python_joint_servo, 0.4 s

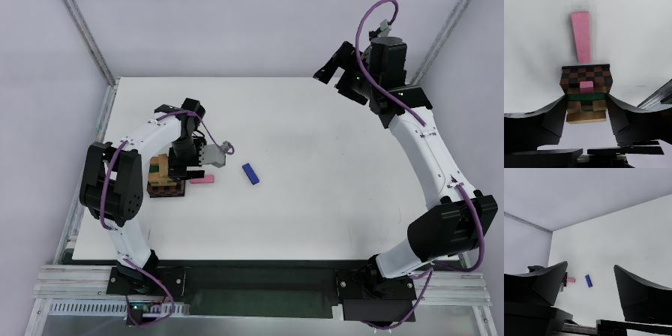R joints 12 89 91 -29 -6 34, 444 -175 327, 84 29 -46, 0 -85 -53, 92. L joints -17 104 76 -61 -1 70, 317 248 80, 0 1 -100, -100 -5 0, 73. Camera -157 15 945, 49 1 -87, 2 -100 -1
right.servo_j([0.216, 1.545, 1.590, -0.506, -0.097, 0.587])
right.gripper.move(0.092)
left.servo_j([-0.298, 1.815, 1.330, -1.070, -0.014, 1.221])
left.gripper.move(0.073)

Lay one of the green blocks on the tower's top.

left.servo_j([-0.390, 1.821, 1.338, -1.072, -0.015, 1.138])
left.gripper.move(0.060)
